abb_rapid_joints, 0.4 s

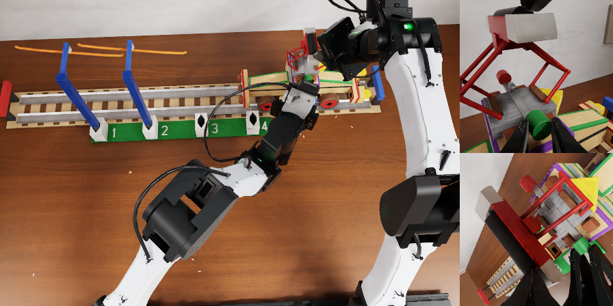R joints 1 117 121 -62 -23 58, 503 -180 246, 48 39 -78, -61 -49 -62, 0. L joints -46 137 83 56 -20 2, 485 -167 162, 90 -44 3, -44 -90 -1, 18. Camera 29 22 899, 37 -1 -93, -4 -100 0
T_ROB_R: MoveAbsJ [0.9,117.1,120.6,-61.9,-22.6,57.6], vmax, fine, tool0;
T_ROB_R: g_MoveTo 0.0;
T_ROB_L: MoveAbsJ [-46.0,136.8,82.6,56.4,-19.7,2.2], vmax, fine, tool0;
T_ROB_L: g_MoveTo 17.8;

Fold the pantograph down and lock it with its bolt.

T_ROB_R: MoveAbsJ [1.1,117.4,118.9,-61.9,-22.0,57.9], vmax, fine, tool0;
T_ROB_L: g_MoveTo 11.2;
